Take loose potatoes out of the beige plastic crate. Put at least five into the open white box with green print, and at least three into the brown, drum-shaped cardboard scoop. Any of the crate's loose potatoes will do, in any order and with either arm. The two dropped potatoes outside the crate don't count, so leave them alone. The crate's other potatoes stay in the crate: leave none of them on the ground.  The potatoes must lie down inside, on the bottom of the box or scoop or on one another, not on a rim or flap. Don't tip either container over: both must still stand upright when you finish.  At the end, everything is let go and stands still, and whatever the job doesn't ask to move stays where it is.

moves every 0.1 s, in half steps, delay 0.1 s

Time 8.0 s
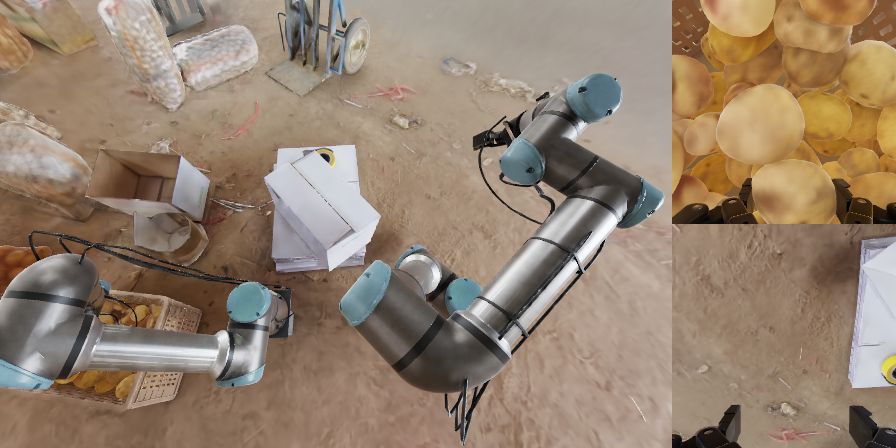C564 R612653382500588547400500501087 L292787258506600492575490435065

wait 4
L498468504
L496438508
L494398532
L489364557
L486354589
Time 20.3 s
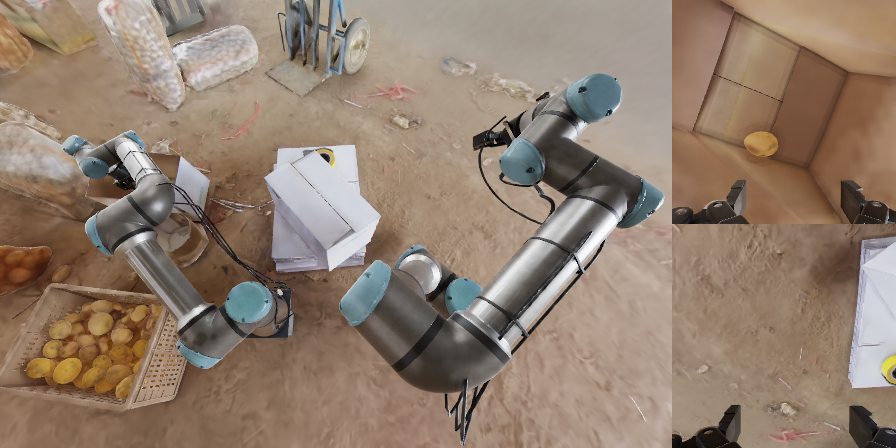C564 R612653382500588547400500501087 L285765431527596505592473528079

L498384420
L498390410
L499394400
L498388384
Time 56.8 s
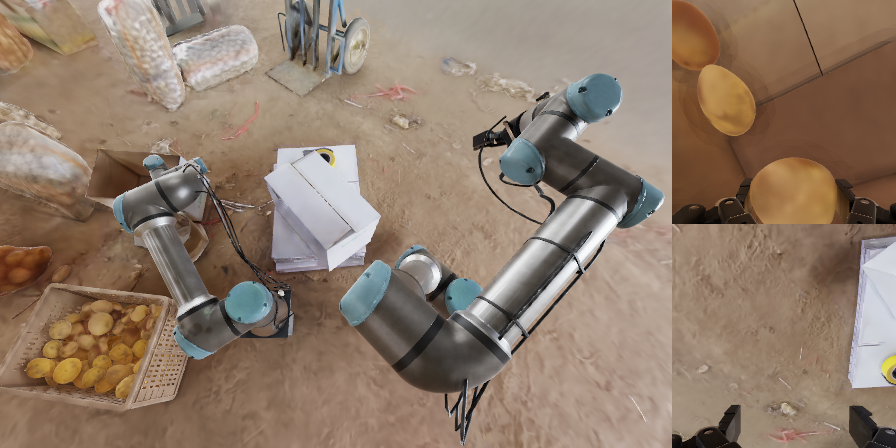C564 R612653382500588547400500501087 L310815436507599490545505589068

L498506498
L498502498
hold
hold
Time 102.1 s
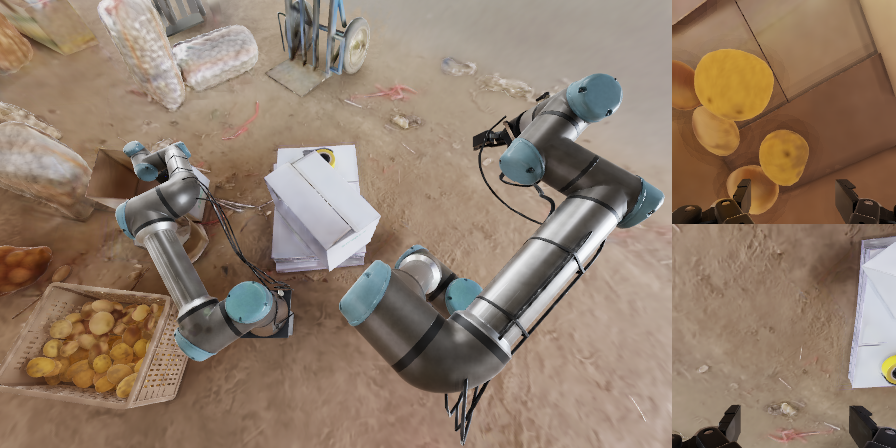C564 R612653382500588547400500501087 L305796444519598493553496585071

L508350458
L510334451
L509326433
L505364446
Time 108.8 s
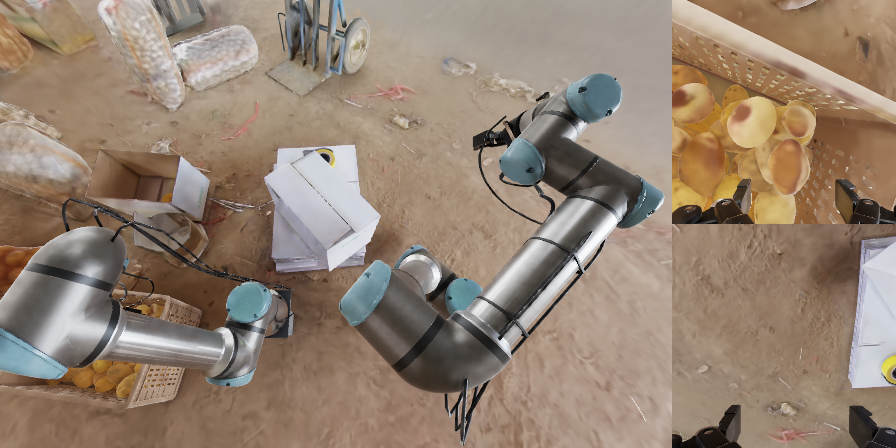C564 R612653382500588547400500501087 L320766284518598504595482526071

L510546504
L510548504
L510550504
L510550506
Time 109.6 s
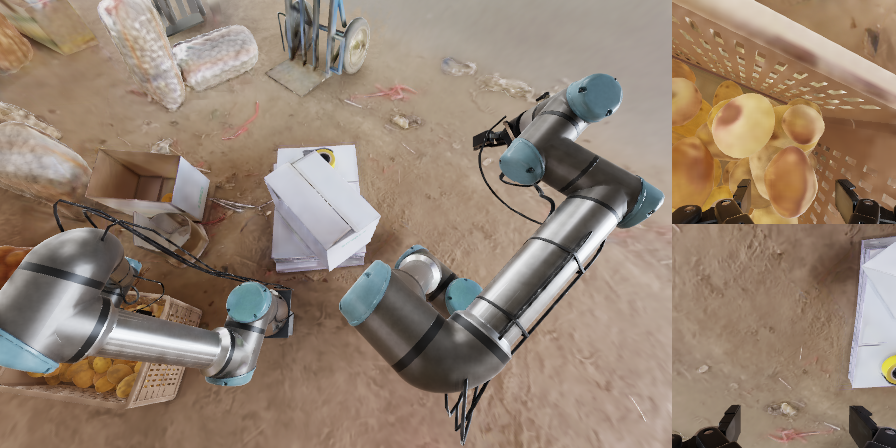C564 R612653382500588547400500501087 L322777284518598504595482526071

L508532504
L506524504
L504518504
L504512504
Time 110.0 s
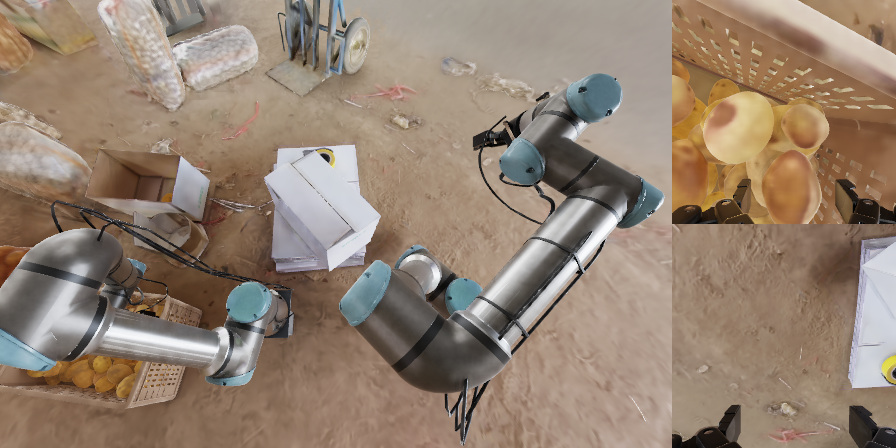C564 R612653382500588547400500501087 L323782284518598504595482526071

L502508502
L502506502502500498460
L502504502502500498460
L502504502502500498460
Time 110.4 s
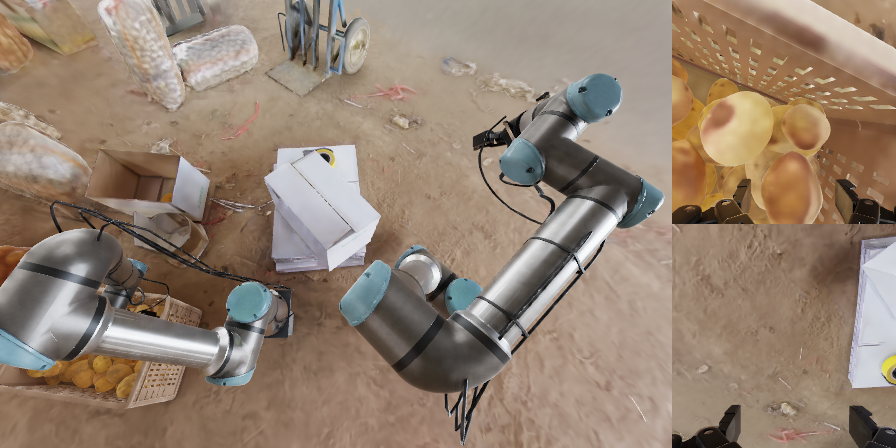C564 R612653382500588547400500501087 L323782284518598504595482526071

hold
L500502502500500500460
L500500500500500500460
L500500500500500500460
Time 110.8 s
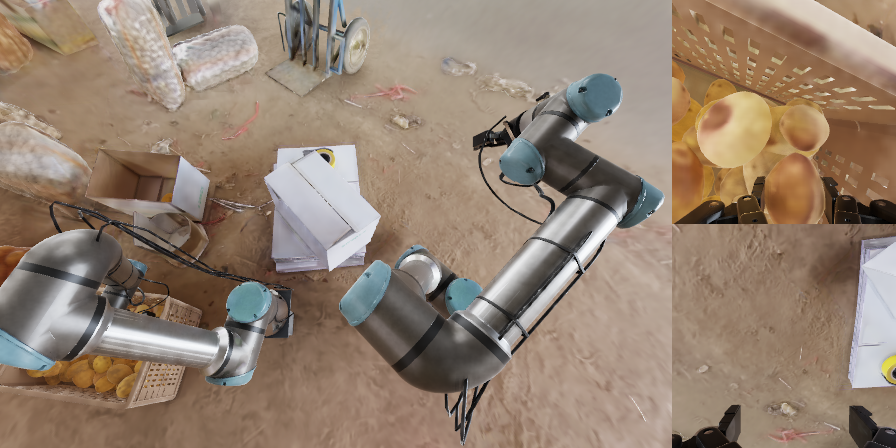C564 R612653382500588547400500501087 L324783285519598504595481526048

L500500500500500500460
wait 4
L494468500
L488438499
L481394513
L473358525
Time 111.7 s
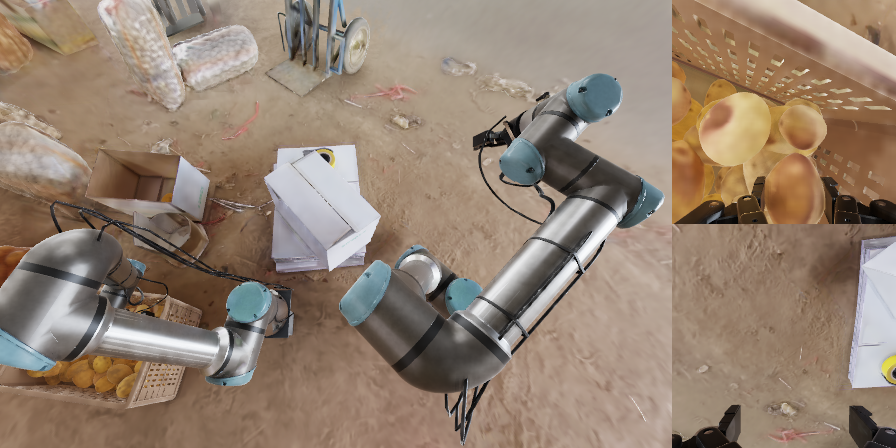C564 R612653382500588547400500501087 L323780285519598504595481526048

L475342555
L478334583
L485372573
L490390577
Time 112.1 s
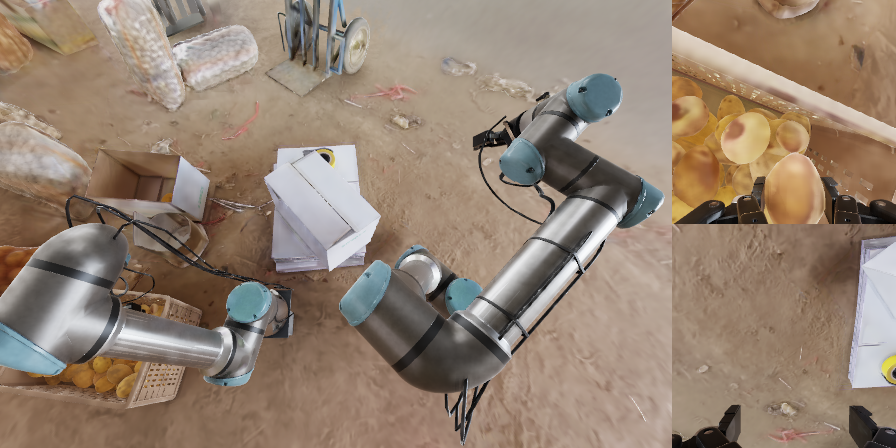C564 R612653382500588547400500501087 L320760291519598504595481526048

L492404576
L495428560
L496450542
L497470524
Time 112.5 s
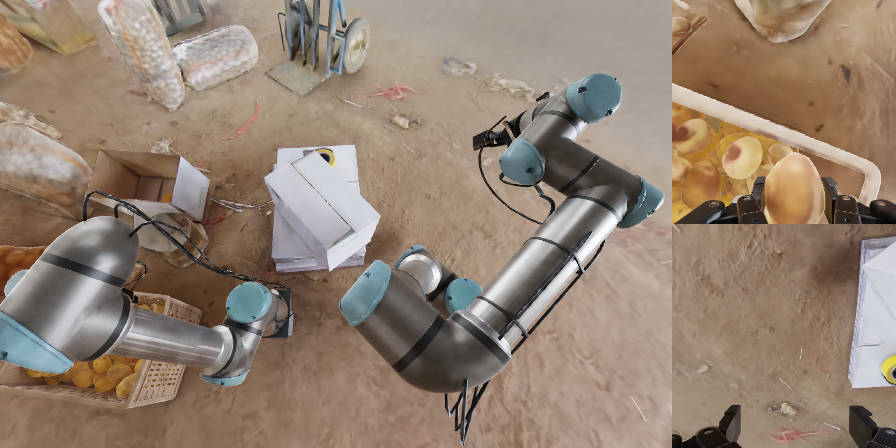C564 R612653382500588547400500501087 L319751298519598504595481526048

L499482512
L498490506
L498494504
L498496502
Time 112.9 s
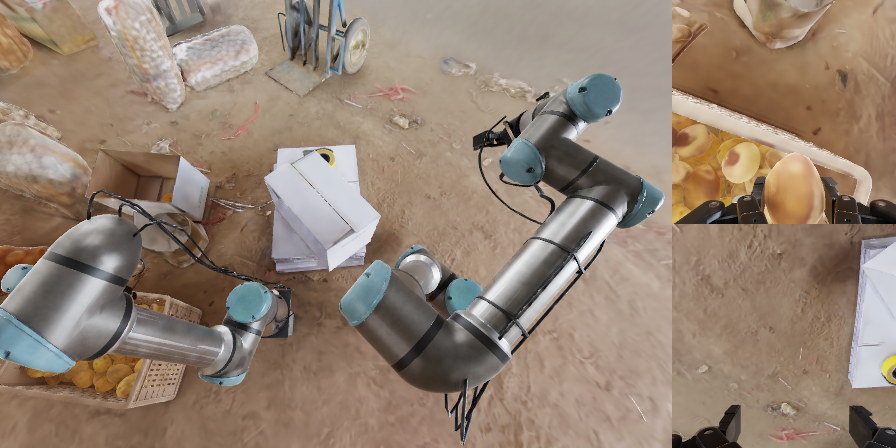C564 R612653382500588547400500501087 L319749301519598504595481526048

hold
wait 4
L498502504500504502490
L495502516500512504490
L488504535502526508490
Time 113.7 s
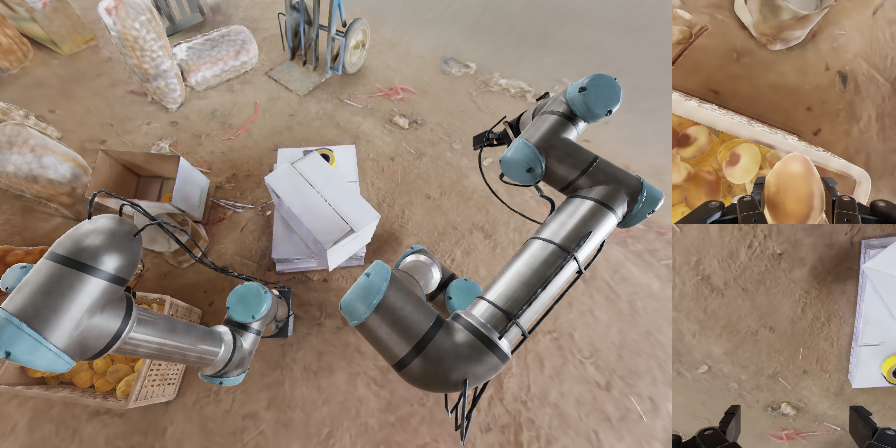C564 R612653382500588547400500501087 L319748301518598504595481526048

L481506557503544512490
L476508579505562516490
L471508604505580520490
L470510626507594524490
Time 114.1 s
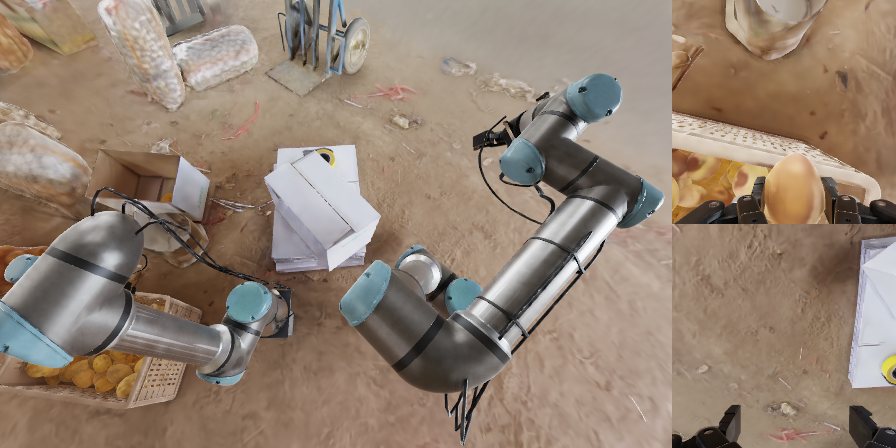C564 R612653382500588547400500501087 L316748307514599503598486510048

L471508646505608526490
L474506663505616528490
L478504675503624530490
L485502685504626532490
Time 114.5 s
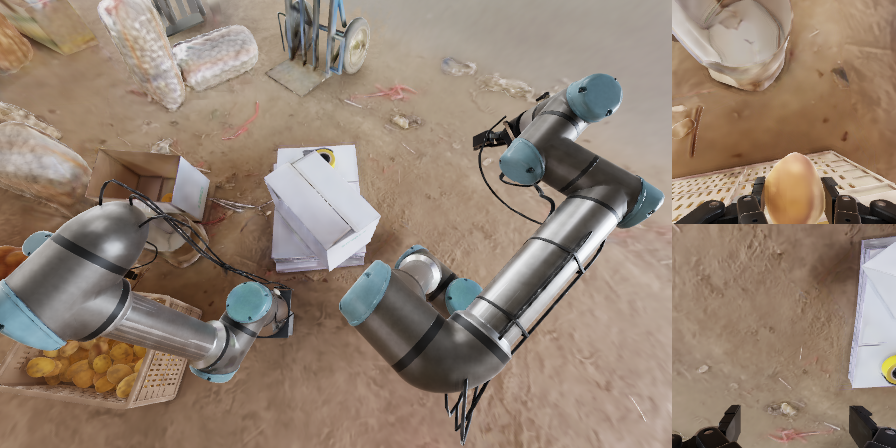C564 R612653382500588547400500501087 L312749324504600502594497467048

L493500689502626532490
L503498688502624532490
L511498682500620532490
L518496671497612530490
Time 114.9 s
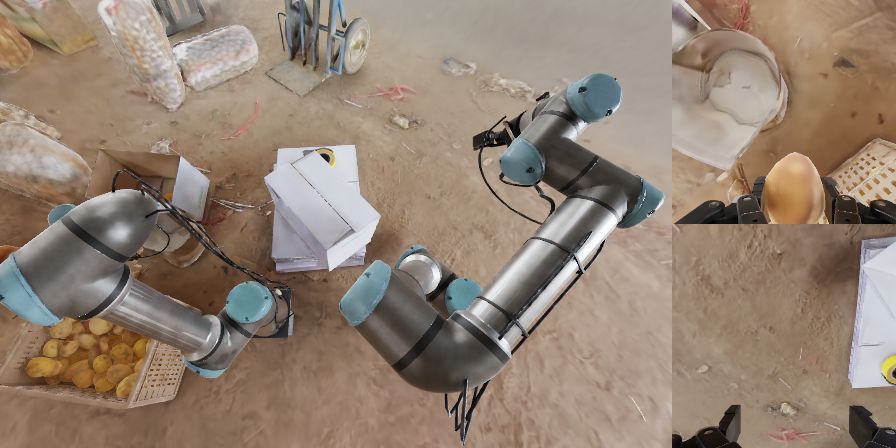C564 R612653382500588547400500501087 L311748350491599505560510420048

L524496655497600528490
L525496635497586524490
L523496609497570520490
L520498579497550516490
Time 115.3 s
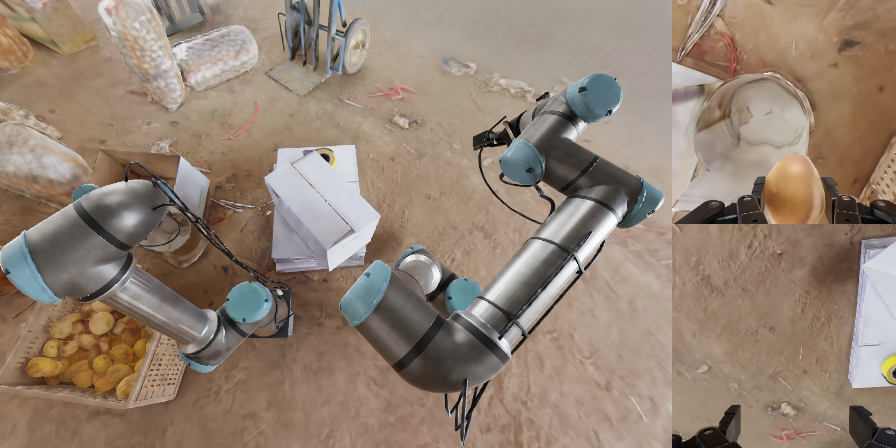C564 R612653382500588547400500501087 L313747366483598509526514404048

L514502549498532510490
L509504528498518506490
L505504514498510502490
L504504506
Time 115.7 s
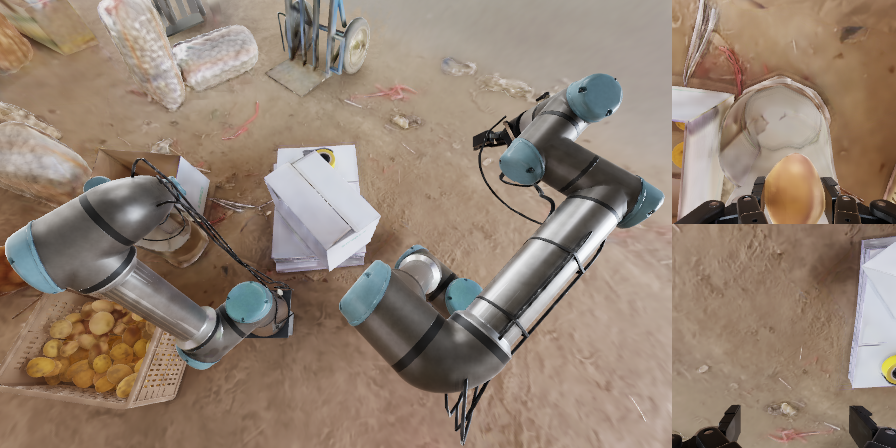C564 R612653382500588547400500501087 L314747374480597512509514401048

L502504502
L502504500
hold
hold
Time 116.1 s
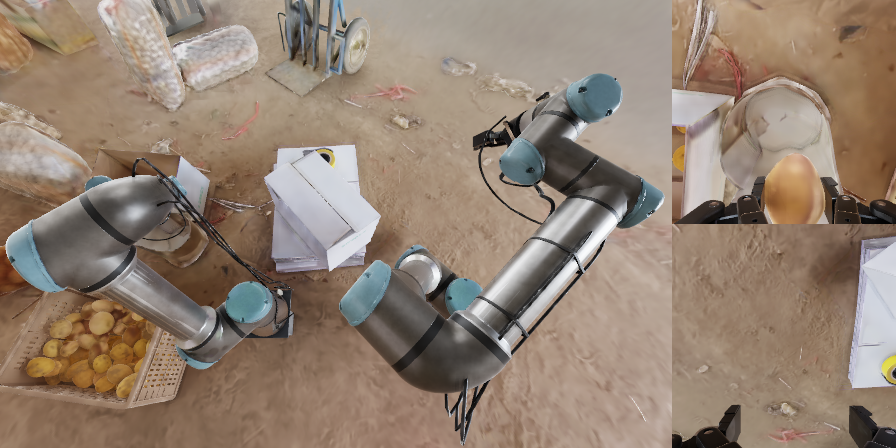C564 R612653382500588547400500501087 L315747374480597512507513401048

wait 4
L494508504
L483536519502500502490
L466576538502502502490
L449626559504504502490
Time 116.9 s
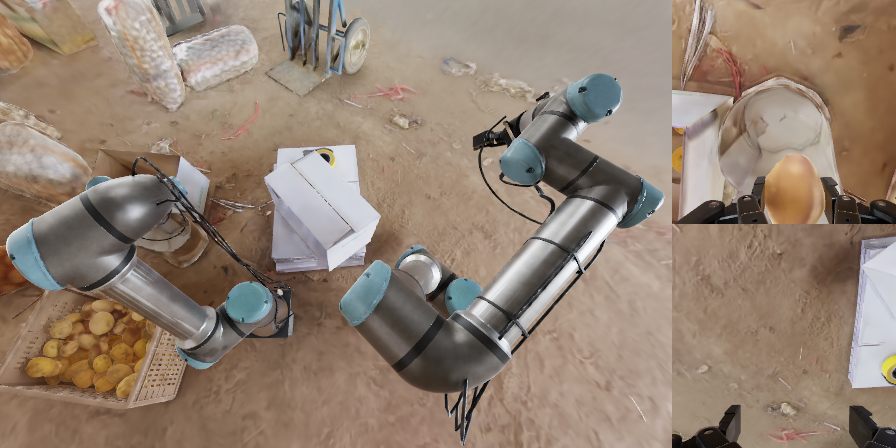C564 R612653382500588547400500501087 L314749375480597512507513401048

L435678571506508502490
L432724577506508502490
L447686559506508502490
L450710552506508504490
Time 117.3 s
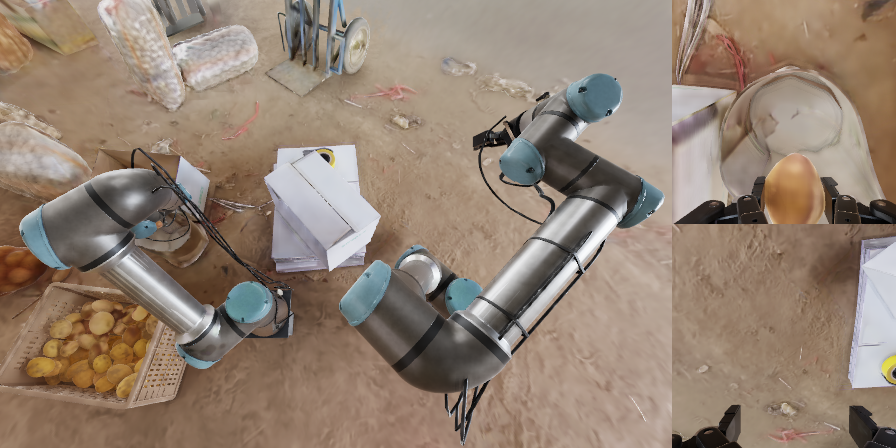C564 R612653382500588547400500501087 L306771384479597514504515401048

L460728542506508504490
L468750534506508504490
L479700521504506502490
L486694511504506502490
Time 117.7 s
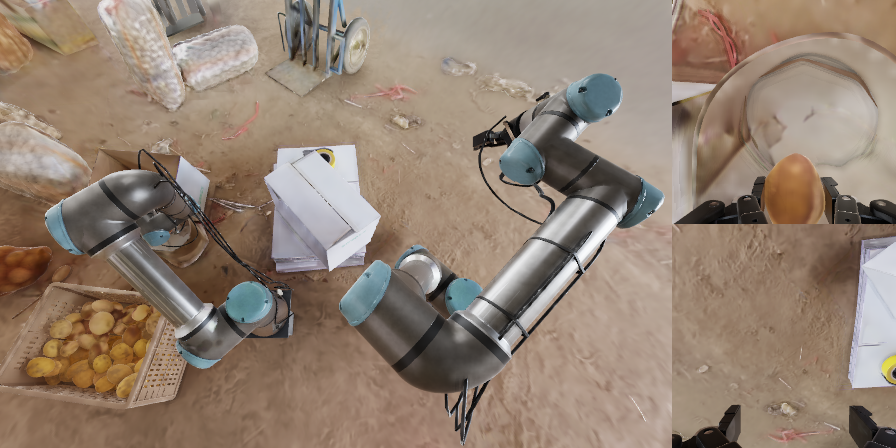C564 R612653382500588547400500501087 L302794389479596517501517402048

L494668502502506502490
L498638498
L500596498
L500558498
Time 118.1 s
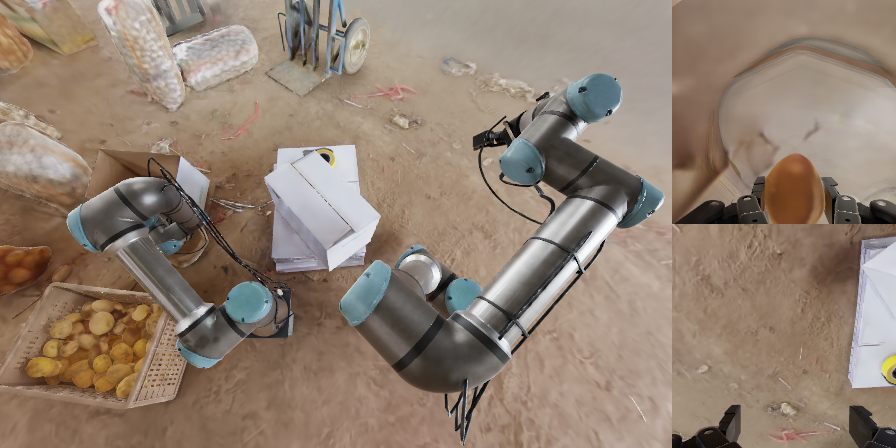C564 R612653382500588547400500501087 L301817390478596518498518402048

L500530498
L500514498
L500506498
hold
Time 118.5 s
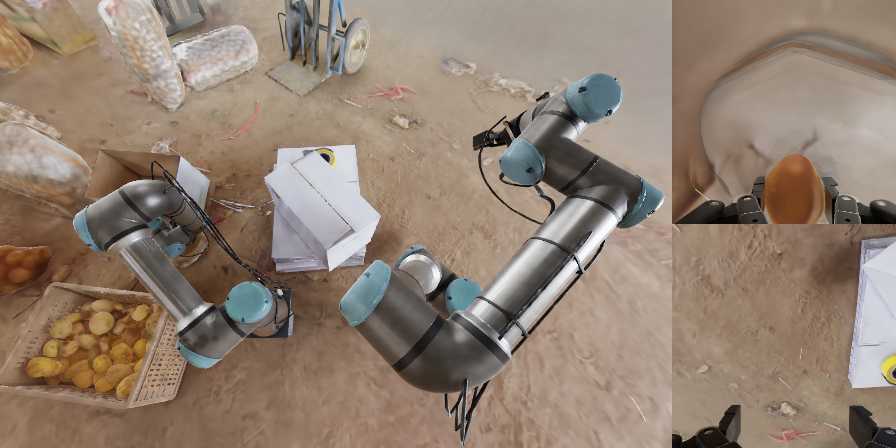C564 R612653382500588547400500501087 L301820390478596518498518402048

hold
hold
hold
hold
L500498500502500500514
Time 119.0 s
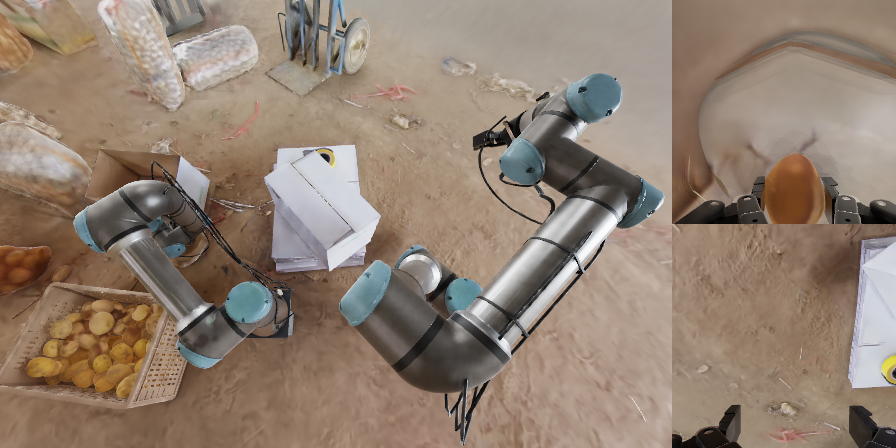C564 R612653382500588547400500501087 L301821390478596519498518402048

L500498502502500500514
L500498502500500500514
L500500500500500500514
L500500500500500500514
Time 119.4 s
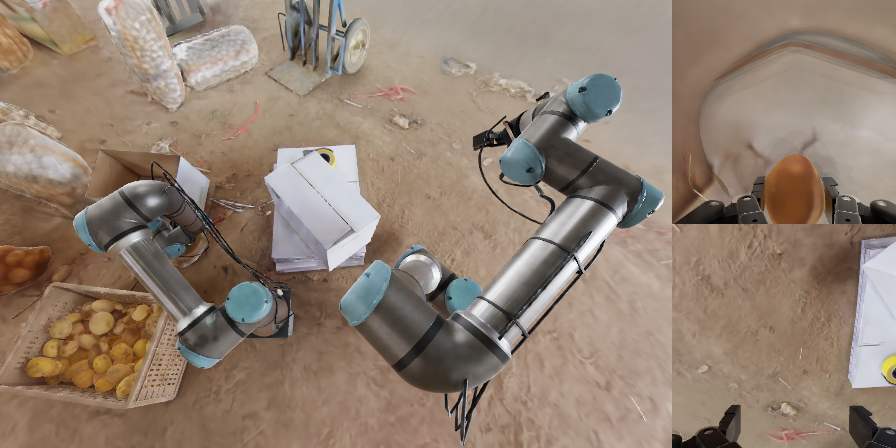C564 R612653382500588547400500501087 L301821390478596519498519402063

hold
hold
hold
hold
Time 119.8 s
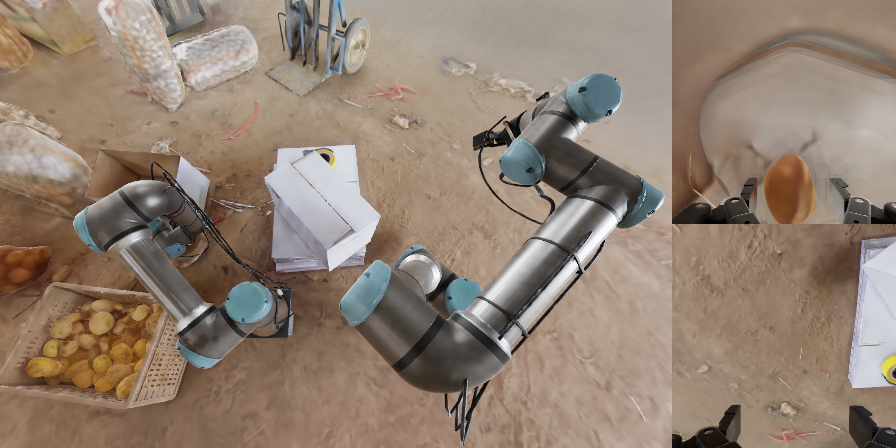C564 R612653382500588547400500501087 L301820390478596519498519402062

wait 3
L506472496
L512444491
L519404485
L527372481
L533350476
L535338474
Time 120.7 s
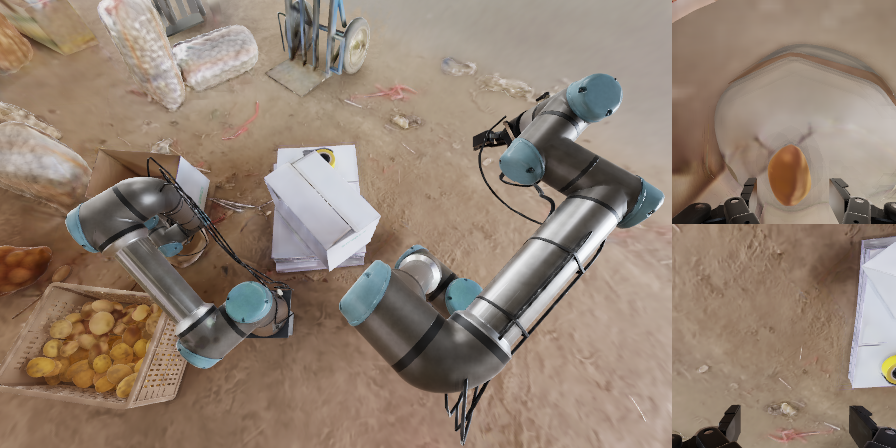C564 R612653382500588547400500501087 L303808388478596519498519402062

L536336460
L535336446
L535344428
L532350412
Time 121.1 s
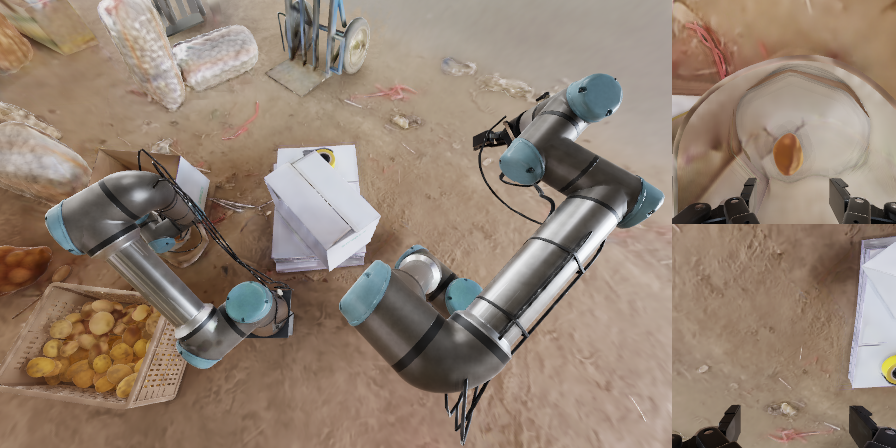C564 R612653382500588547400500501087 L307791384478596519498519402062

L529358396
L529364386
L526370379
L526376373
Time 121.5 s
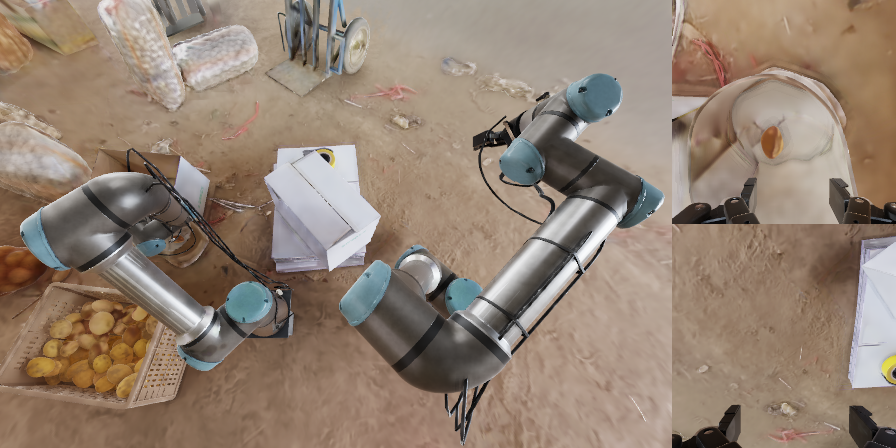C564 R612653382500588547400500501087 L310773372478596519498519402062

L524380369500500500511
L523384365500500500511
L522396373500500500511
L520408383500500500511
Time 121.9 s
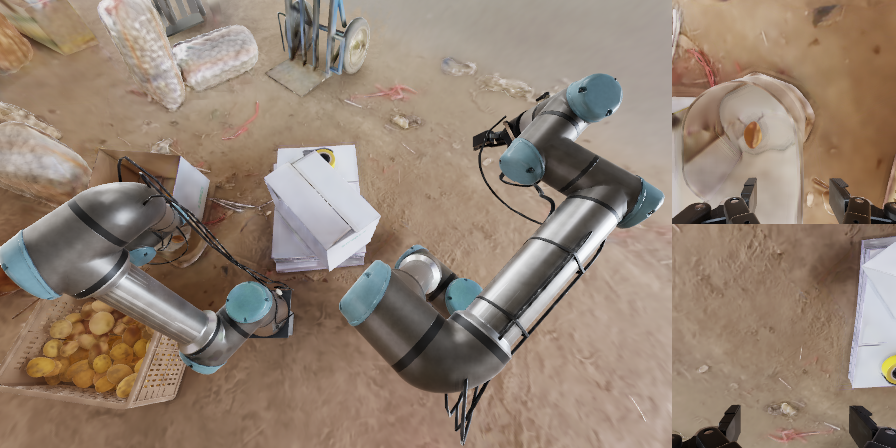C564 R612653382500588547400500501087 L313758357478596519498519402066

L514436415
L509460443
L506478468
L503490484
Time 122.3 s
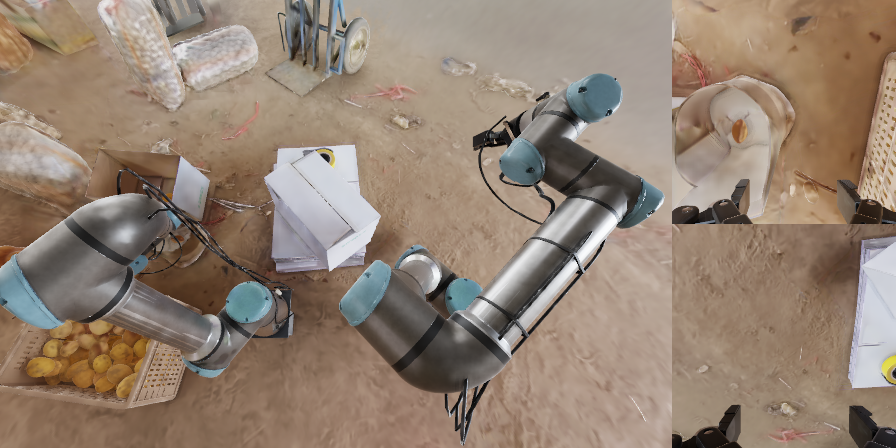C564 R612653382500588547400500501087 L315749346478596519498519402074

L502496492
hold
hold
hold
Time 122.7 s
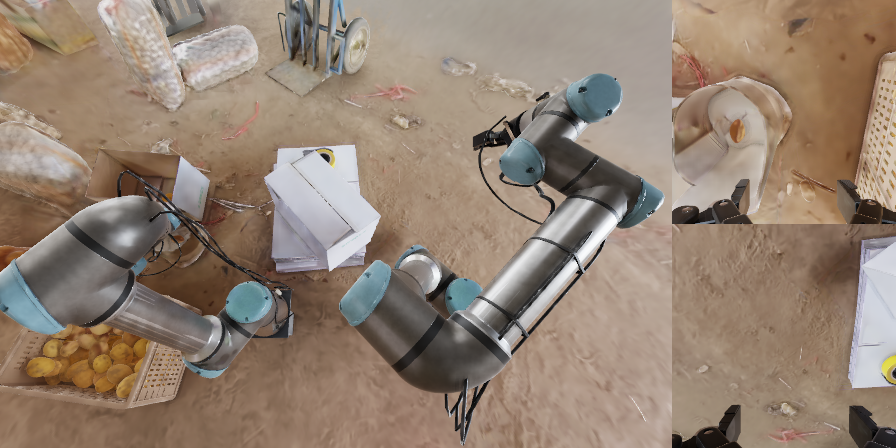C564 R612653382500588547400500501087 L315748344478596519498519402074

L500502504
L500502504
L500502504
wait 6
L496500492500494498500
L487506471500482492500
L475514439499460484500
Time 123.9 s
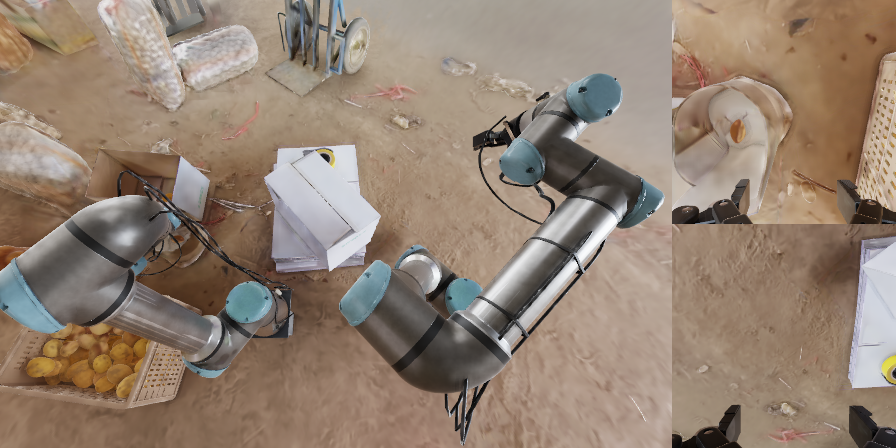C564 R612653382500588547400500501087 L315748344478596519498519402074

L465522400497436474500
L457526364496412464500
L456528334494394458500
L459528312494380454500
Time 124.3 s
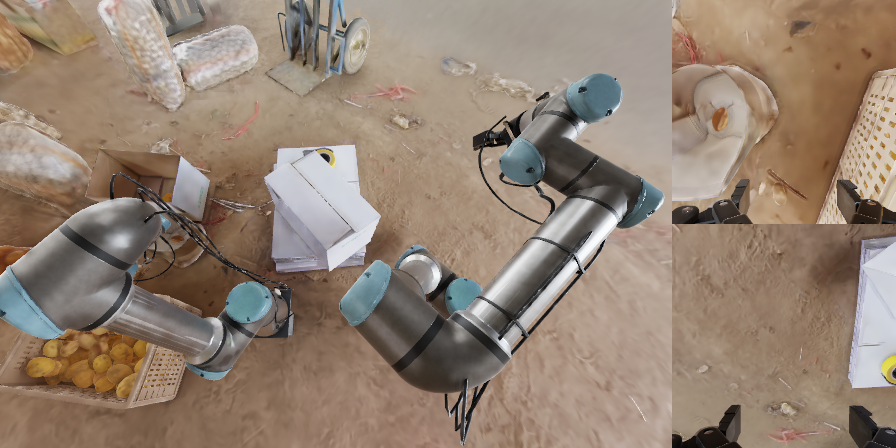C564 R612653382500588547400500501087 L311751334483598514523517404074

L468526301492374454500
L478522301490376454500
L489516314490384458500
L498510340490400464500
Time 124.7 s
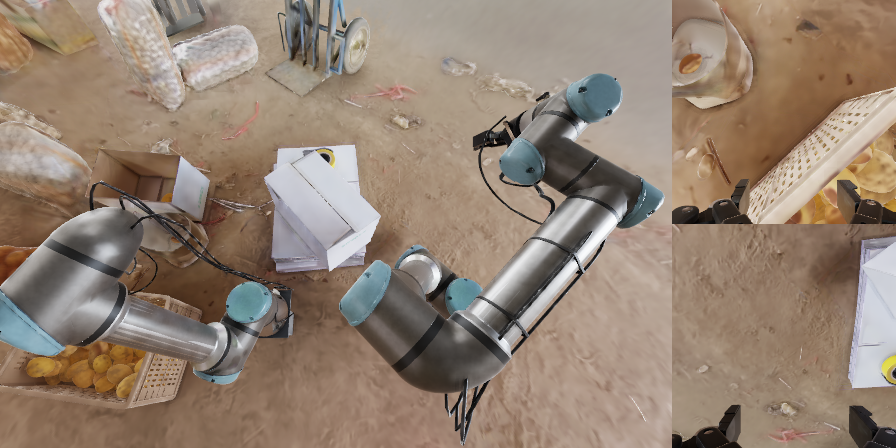C564 R612653382500588547400500501087 L306754308499600505573504432074

L502506380493424474500
L504504420495450482500
L504502454498470490500
L503502476498484494500
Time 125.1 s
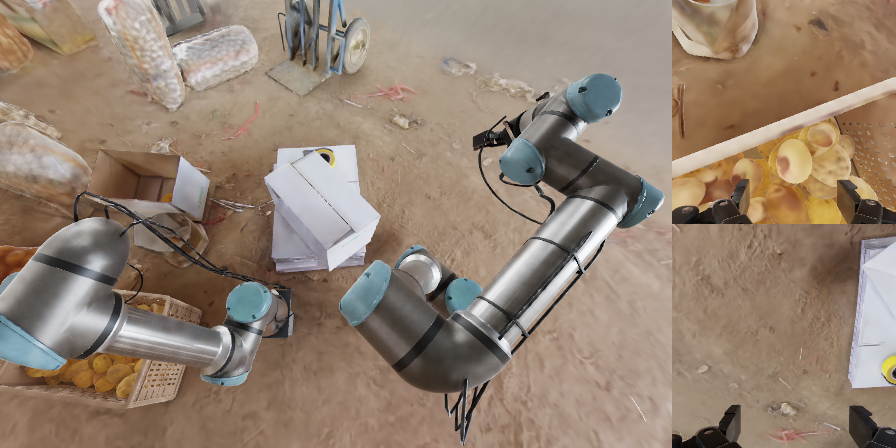C564 R612653382500588547400500501087 L306755294509600503590494457074

L503502488500492496500
L502500494
L502500496
hold
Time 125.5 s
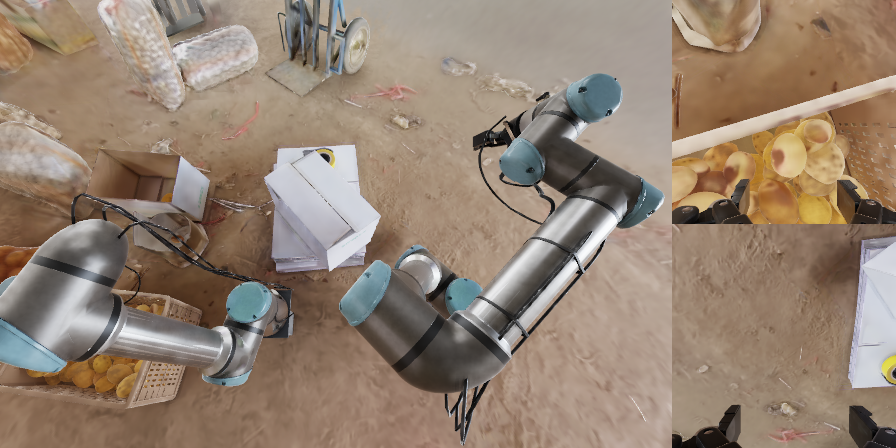C564 R612653382500588547400500501087 L306755293510599503591492460074

hold
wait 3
L502512502
L502524502
L504536502
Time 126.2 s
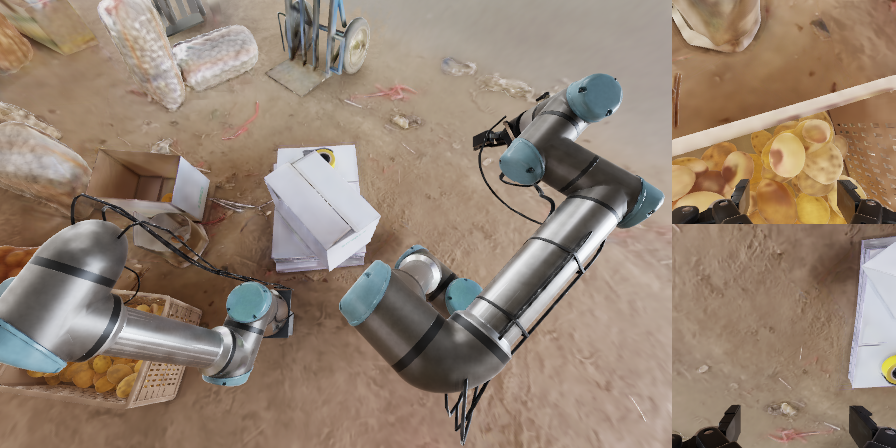C564 R612653382500588547400500501087 L306755293510599503591492460074

L506544502
L506548502
L506546502
L506546502
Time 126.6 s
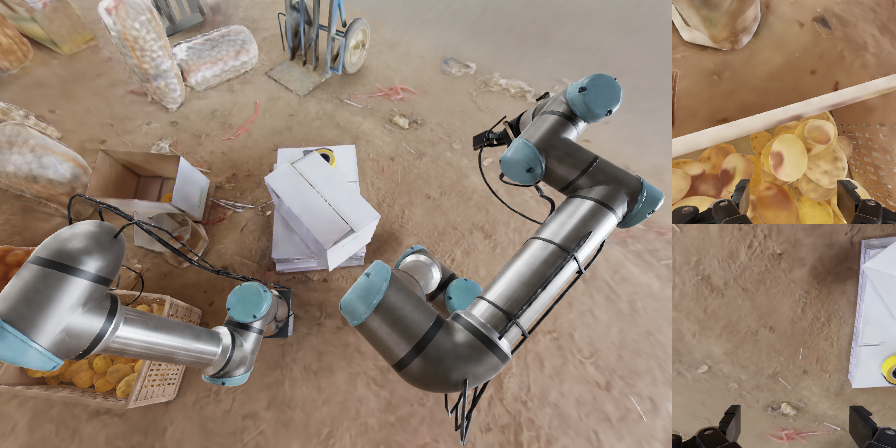C564 R612653382500588547400500501087 L307760293510599503591492460074

L506546502
L506548504
L506550504
L506550504
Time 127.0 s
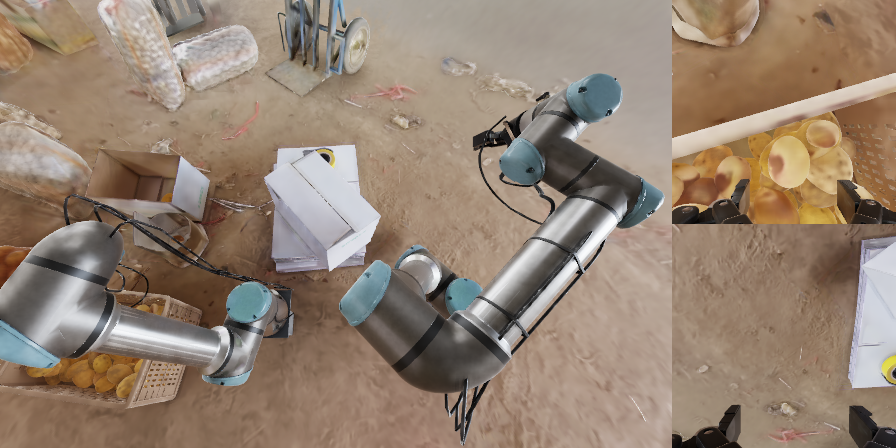C564 R612653382500588547400500501087 L307766293510599503591492460074

L506546504
L506546502
L506548502
L508548502
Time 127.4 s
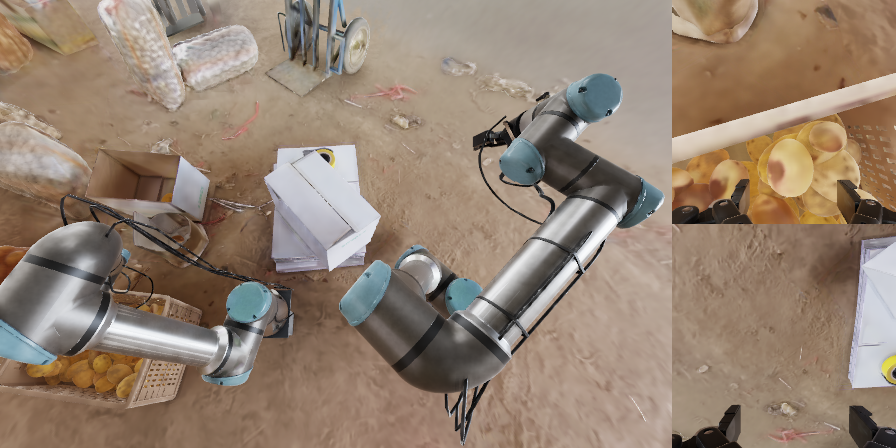C564 R612653382500588547400500501087 L308771293510599503591492460074

L508550502
L508550504
L506550504
L506550504
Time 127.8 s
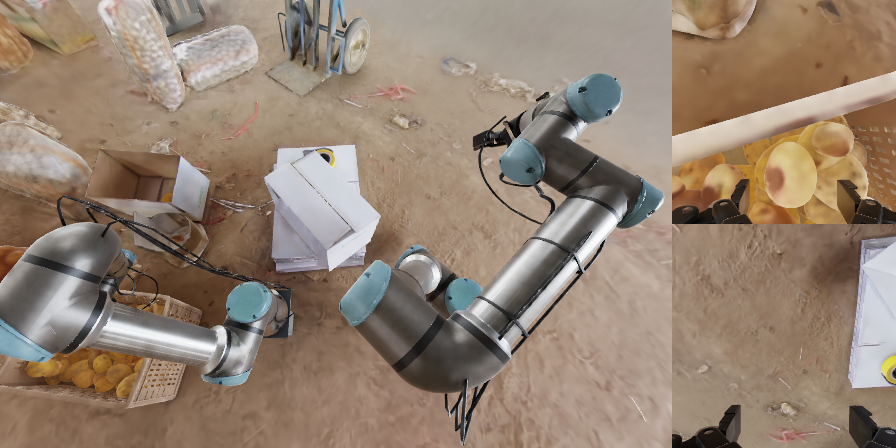C564 R612653382500588547400500501087 L308776293510599503591492460074

L506546504
L506540502
L506532502
L504522502
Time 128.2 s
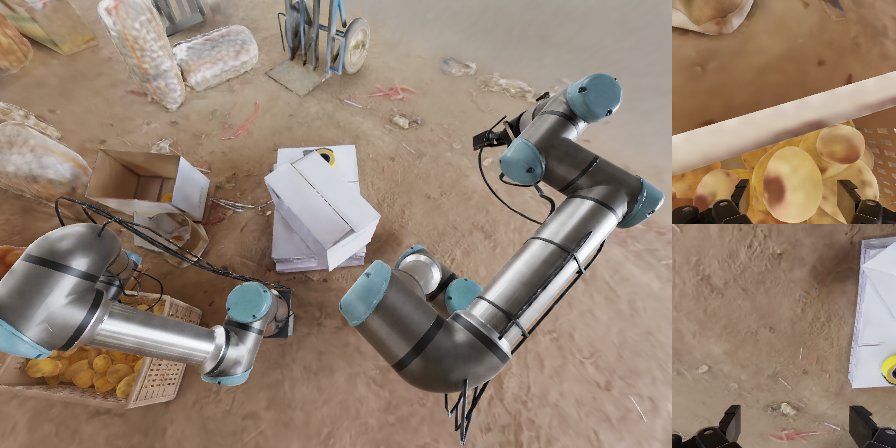C564 R612653382500588547400500501087 L309782294510599503591492460074

L504516502
L502510502
L502508502
L502506502498500502460
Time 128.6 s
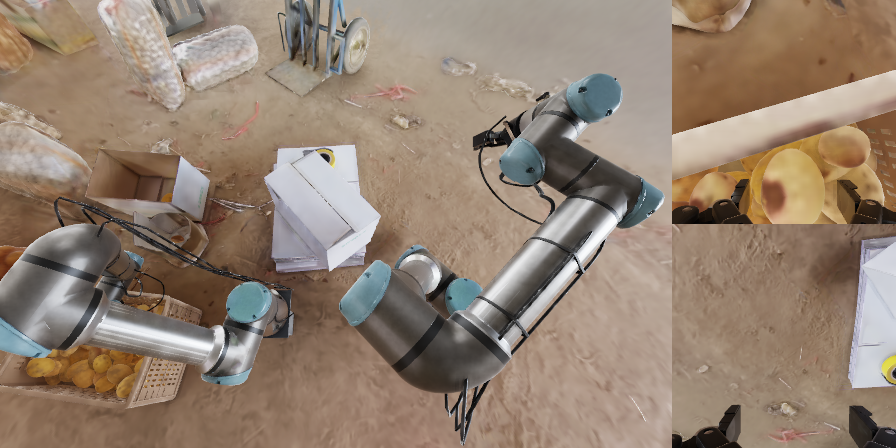C564 R612653382500588547400500501087 L309784294510599503591492460074

L502504502498500502460
L502502500498500502460
hold
L502500500500500500460
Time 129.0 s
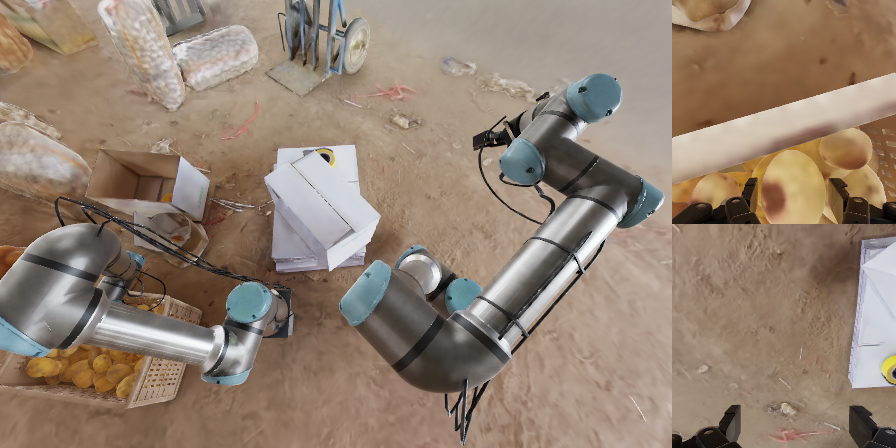C564 R612653382500588547400500501087 L309784294509600503591492460056

L502500500500500500460
L500500500500500500460
L500500500500500500460
hold
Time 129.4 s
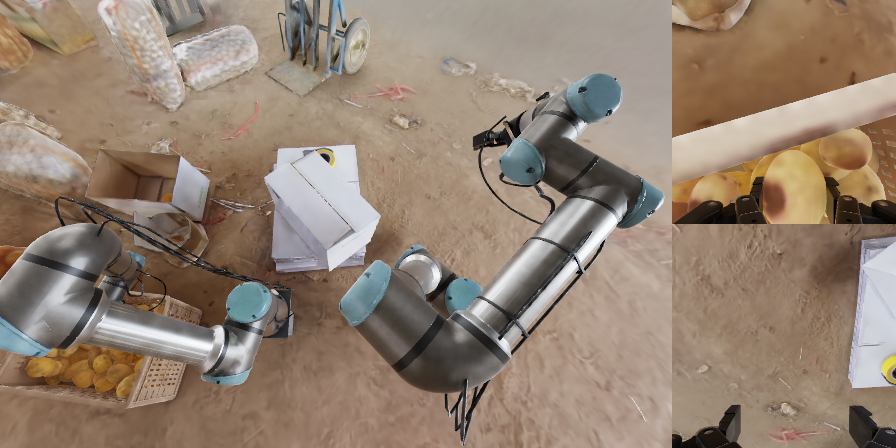C564 R612653382500588547400500501087 L309785294509600502591493460050

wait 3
L498470498
L496440496
L492394492
L488356491
L484330491
L484316493
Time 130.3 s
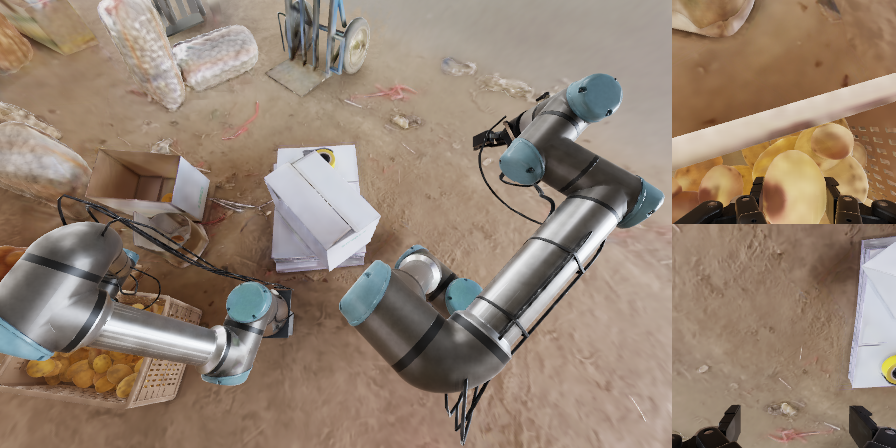C564 R612653382500588547400500501087 L309775293510600502591492460050

L488356495
L495374514
L500392532
L500420532
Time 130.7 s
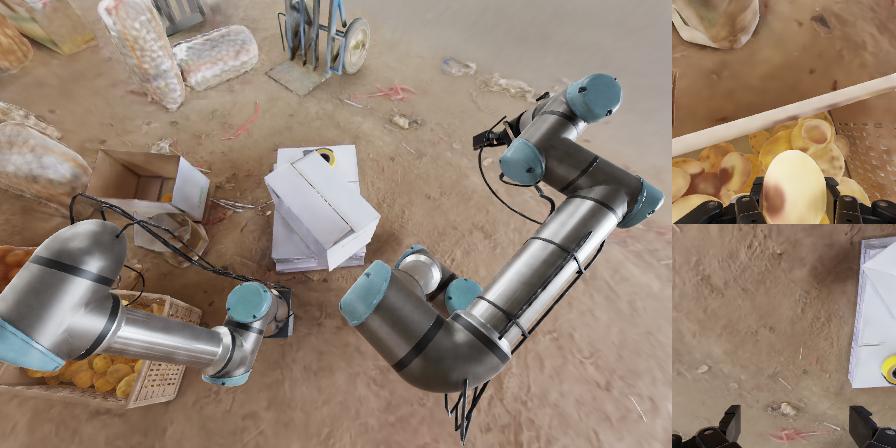C564 R612653382500588547400500501087 L307756293510600502591492460050

L499444528
L499466518
L498480510
L498488506
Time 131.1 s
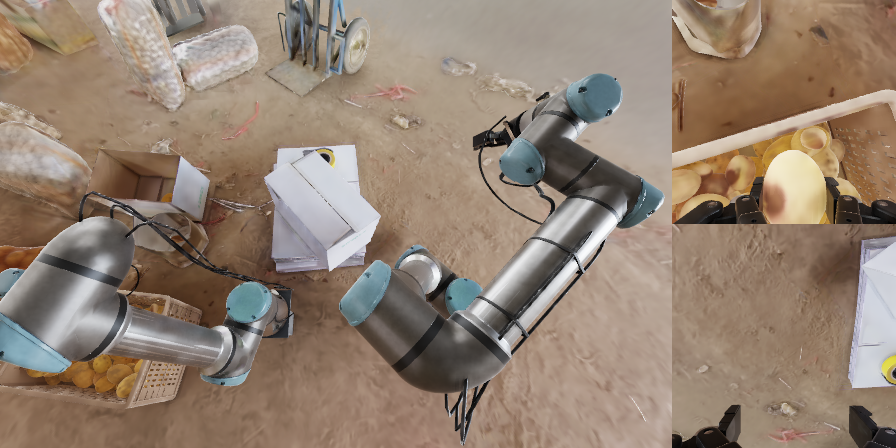C564 R612653382500588547400500501087 L308749296509600502591492460050

L498492502
L498496500
hold
hold
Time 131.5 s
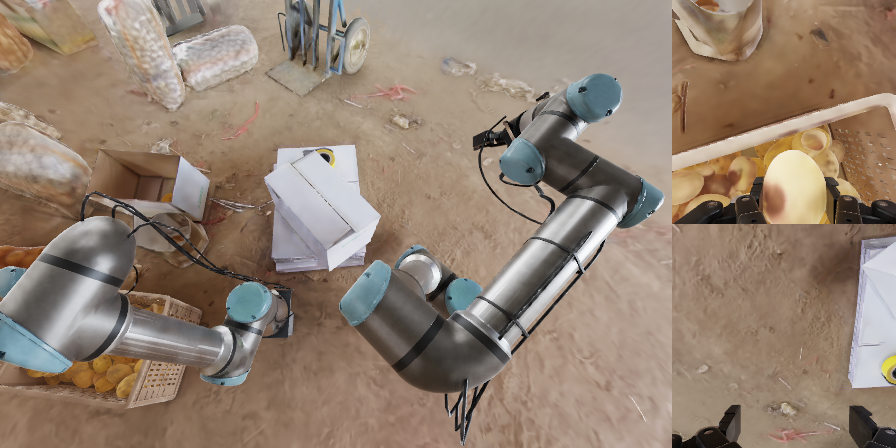C564 R612653382500588547400500501087 L307748297509600503591493460050

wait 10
L496502534502510502490
L484502619510536510490
L479502737519572519490
L483500723519566519490
L499496810525592527490
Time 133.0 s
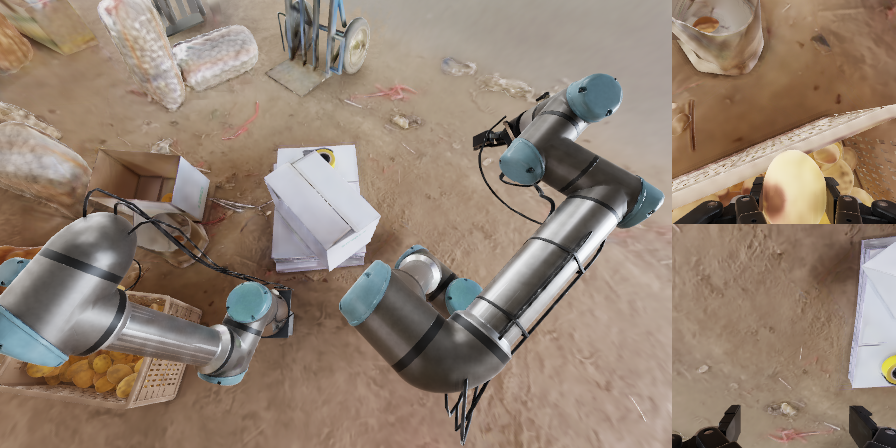C564 R612653382500588547400500501087 L306748308507600505586497449050

L506496742521572521490
L533492803525588525490
L531492733519568519490
L555490760523576521490
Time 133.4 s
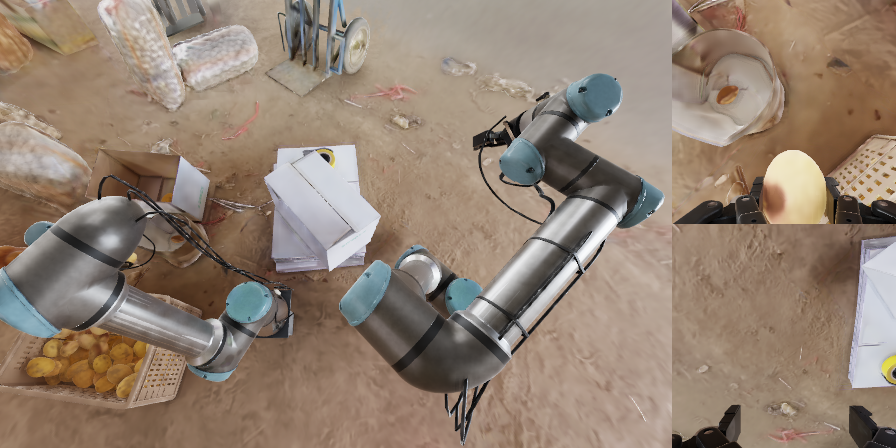C564 R612653382500588547400500501087 L307748345499599514560512421050

L557488726521566517490
L548490670517550513490
L533492613510532510490
L519494563506518506490
